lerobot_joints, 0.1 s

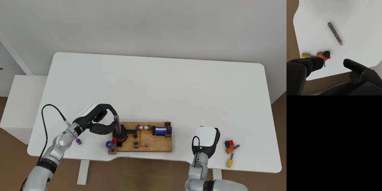R joints -40 -80 89 -51 -26 90 1, 311 -292 171, 30 -40 -87, 95 8 30, 34, tips -11 86 193, -12 138 196, -17 98 120, -37 101 116, -58 103 121. L joints -63 82 -83 5 -54 -13 -13, 375 80 243, 6 -88 -47, 98 -2 18, 15, tips -6 88 195, -5 119 199, 5 92 124, 26 97 121, 46 101 126. Camera -3 -30 1193, 45 0 -89, 0 -100 0
{"right_j1.pos": -40.4, "right_j2.pos": -80.0, "right_j3.pos": 89.3, "right_j4.pos": -50.8, "right_j5.pos": -25.6, "right_j6.pos": 90.2, "right_j7.pos": 1.2, "right_grip.pos": 35, "right_thumb_x.pos": -10.5, "right_thumb_y.pos": 86.3, "right_thumb_z.pos": 192.5, "right_index_x.pos": -12.1, "right_index_y.pos": 137.8, "right_index_z.pos": 196.0, "right_middle_x.pos": -16.9, "right_middle_y.pos": 97.9, "right_middle_z.pos": 120.2, "right_ring_x.pos": -37.5, "right_ring_y.pos": 100.9, "right_ring_z.pos": 116.2, "right_little_x.pos": -57.9, "right_little_y.pos": 102.8, "right_little_z.pos": 120.6, "left_j1.pos": -63.1, "left_j2.pos": 81.9, "left_j3.pos": -82.7, "left_j4.pos": 4.8, "left_j5.pos": -54.4, "left_j6.pos": -13.1, "left_j7.pos": -12.8, "left_grip.pos": 15, "left_thumb_x.pos": -5.8, "left_thumb_y.pos": 88.4, "left_thumb_z.pos": 195.0, "left_index_x.pos": -5.3, "left_index_y.pos": 119.2, "left_index_z.pos": 198.7, "left_middle_x.pos": 5.2, "left_middle_y.pos": 91.9, "left_middle_z.pos": 124.4, "left_ring_x.pos": 25.5, "left_ring_y.pos": 97.3, "left_ring_z.pos": 121.3, "left_little_x.pos": 45.5, "left_little_y.pos": 100.6, "left_little_z.pos": 125.9}

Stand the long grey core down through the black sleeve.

{"right_j1.pos": -40.4, "right_j2.pos": -80.0, "right_j3.pos": 89.3, "right_j4.pos": -50.8, "right_j5.pos": -25.6, "right_j6.pos": 90.2, "right_j7.pos": 1.2, "right_grip.pos": 42, "right_thumb_x.pos": -10.6, "right_thumb_y.pos": 87.0, "right_thumb_z.pos": 192.3, "right_index_x.pos": -12.0, "right_index_y.pos": 137.1, "right_index_z.pos": 195.8, "right_middle_x.pos": -16.9, "right_middle_y.pos": 97.9, "right_middle_z.pos": 120.2, "right_ring_x.pos": -37.5, "right_ring_y.pos": 100.9, "right_ring_z.pos": 116.2, "right_little_x.pos": -57.9, "right_little_y.pos": 102.8, "right_little_z.pos": 120.5, "left_j1.pos": -63.9, "left_j2.pos": 79.2, "left_j3.pos": -82.5, "left_j4.pos": 9.9, "left_j5.pos": -55.2, "left_j6.pos": -13.7, "left_j7.pos": -17.0, "left_grip.pos": 0, "left_thumb_x.pos": -5.8, "left_thumb_y.pos": 88.2, "left_thumb_z.pos": 195.1, "left_index_x.pos": -5.3, "left_index_y.pos": 118.9, "left_index_z.pos": 198.5, "left_middle_x.pos": 5.2, "left_middle_y.pos": 91.9, "left_middle_z.pos": 124.4, "left_ring_x.pos": 25.5, "left_ring_y.pos": 97.4, "left_ring_z.pos": 121.2, "left_little_x.pos": 45.5, "left_little_y.pos": 100.6, "left_little_z.pos": 125.9}
